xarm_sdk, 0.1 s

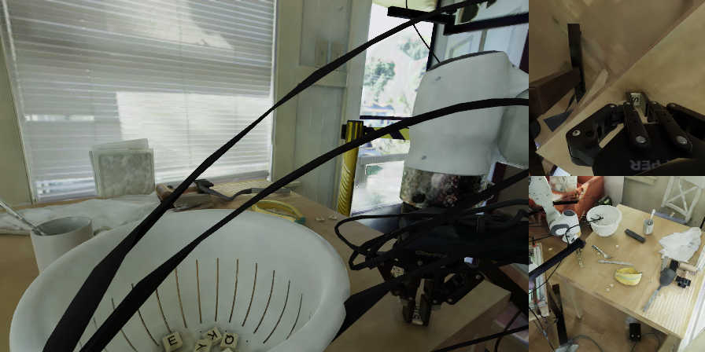R 353 89 15, 0 0 -100, 100 0 0, 17. Camera 498 451 291, 23 -95 -23, -97 -24 2
arm.set_servo_cartesian([353.1, 88.6, 15.0, -179.8, 0.1, 90.1])
arm.set_gripper_position(165)

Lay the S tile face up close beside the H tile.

arm.set_servo_cartesian([346.2, 86.7, 14.9, -179.6, 0.1, 90.2])
arm.set_gripper_position(3)
